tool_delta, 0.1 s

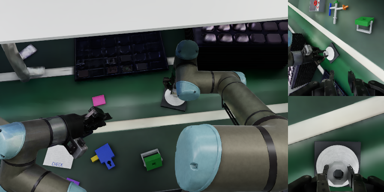R 147 960 480, 0 100 -1, -97 0 22, 37. L -129 729 264, 57 71 42, -57 71 -42, 29. Camera 1024, 0 90 43, 100 0 0

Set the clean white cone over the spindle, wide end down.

R500500504500500500490 L500500500500500500499
